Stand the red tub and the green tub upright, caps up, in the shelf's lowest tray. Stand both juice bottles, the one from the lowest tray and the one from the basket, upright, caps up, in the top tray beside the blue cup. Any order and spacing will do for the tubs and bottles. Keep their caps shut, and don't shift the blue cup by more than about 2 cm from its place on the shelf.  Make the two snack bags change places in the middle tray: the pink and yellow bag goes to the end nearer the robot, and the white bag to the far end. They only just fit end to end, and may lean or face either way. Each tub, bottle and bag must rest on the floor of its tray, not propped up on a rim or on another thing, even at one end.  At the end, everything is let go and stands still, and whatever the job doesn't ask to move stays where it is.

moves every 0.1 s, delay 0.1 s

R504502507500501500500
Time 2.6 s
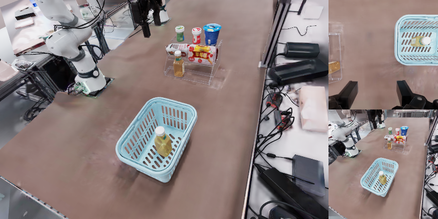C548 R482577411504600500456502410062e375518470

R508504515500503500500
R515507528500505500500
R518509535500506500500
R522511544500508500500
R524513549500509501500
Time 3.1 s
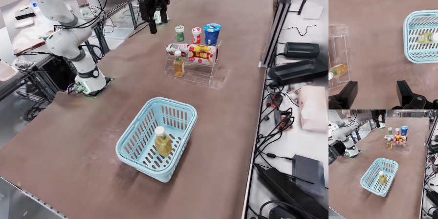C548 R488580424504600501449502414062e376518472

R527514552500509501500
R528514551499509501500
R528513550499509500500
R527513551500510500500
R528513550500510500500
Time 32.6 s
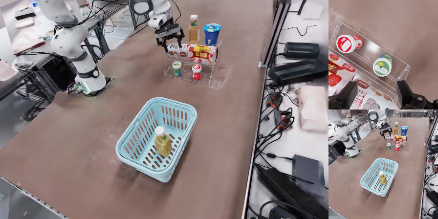C548 R497639487518598513403519486063e379519478

R501490506504472489500
R502494512504472489500
R502496514505472489500
R504501517504472490500
R505504519504472490500
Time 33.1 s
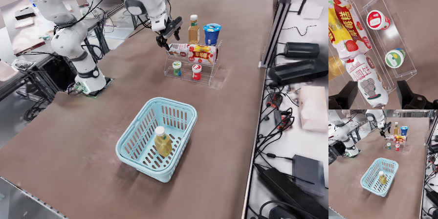C548 R498635493524592531429539441063e375518478

R507507520504473490500
R507508519504475491500
R505504510502486495500
R503501503501497499500
hold
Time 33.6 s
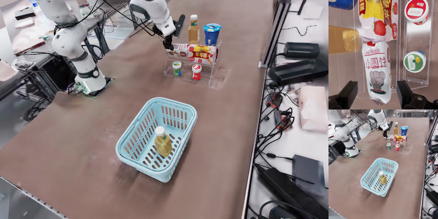C548 R500638502522586545462550422063e381519477

hold
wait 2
R503510503
R505519508
R508524510
R508521510
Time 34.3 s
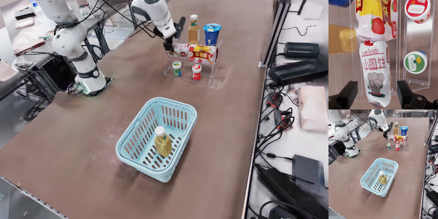C548 R500643504521587545461550422063e384520478

R507514507
R505513507
R505513505
R504514503
R503509500
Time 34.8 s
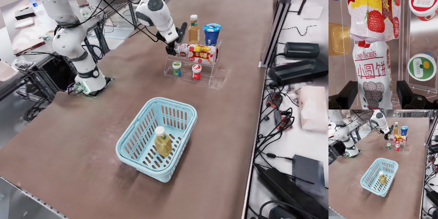C548 R502650507521587545462550422063e391522478

R501505499
R500502499
hold
hold
R500501499500500499460
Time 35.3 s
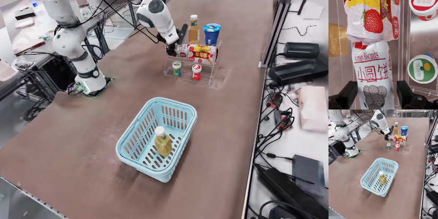C548 R503652507522587545462550422063e393523478

R500500500500501500460
R500500500500501500460
R499501500500500500460
R499502500500500500460
R499502500500500500460
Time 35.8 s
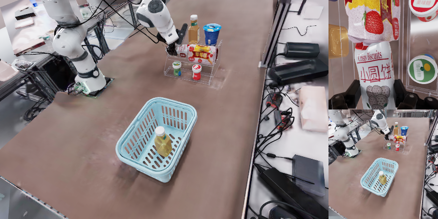C548 R503652507522586545461550423048e392523478

R499502500500500500460
R499502500
hold
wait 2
R497490495
R495478490
